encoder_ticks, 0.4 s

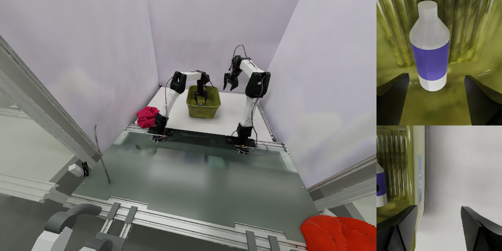R joints 15 103 107 -65 -3 11, 388 -190 227, 47 19 -86, 11 -98 -15, 54. L joints -36 132 122 -75 5 -38, 345 24 88, 3 -12 -99, 5 -99 12, 69. Camera -606 -9 687, 72 11 -69, 16 -99 1
2219,3215,3266,1308,2011,2174,54,1641,3548,3437,1199,2110,1619,69

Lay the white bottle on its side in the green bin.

2219,3215,3266,1308,2011,2174,55,1600,3429,3516,1108,1989,1574,70
